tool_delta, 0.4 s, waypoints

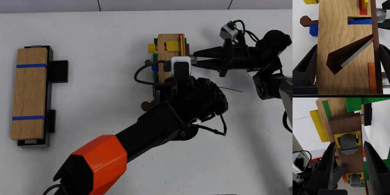R 131 791 356, -100 0 -2, 0 99 -17, 40. L 71 769 292, -1 65 76, 100 1 1, 80. Camera 913, 0 95 30, 100 0 0

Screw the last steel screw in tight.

R500500461500501501500 L505501496500500500514
